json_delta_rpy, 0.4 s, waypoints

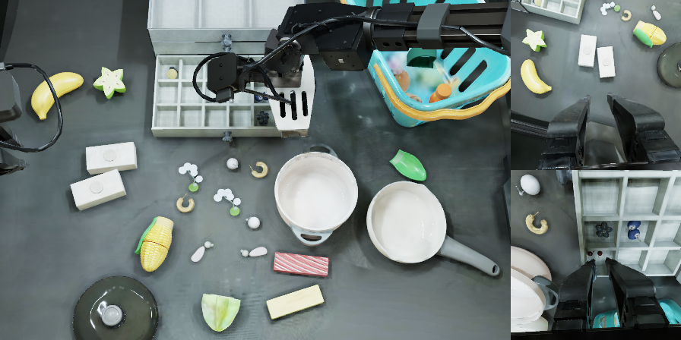R 155 -63 29, 0 -1 -100, 100 3 -1, 11. L 43 295 136, 15 -44 -88, -95 -31 -1, 20. Camera -254 -2 850, 36 -1 -93, 0 -100 1

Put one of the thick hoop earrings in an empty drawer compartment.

{"right": {"position": {"x": -0.4, "y": -1.9, "z": 24.7}, "rotation": {"roll": 0.4, "pitch": 0.0, "yaw": -0.2}, "grip": 0.16}, "left": {"position": {"x": -1.8, "y": -17.0, "z": -6.8}, "rotation": {"roll": 0.8, "pitch": 1.1, "yaw": 1.8}, "grip": 0.32}}
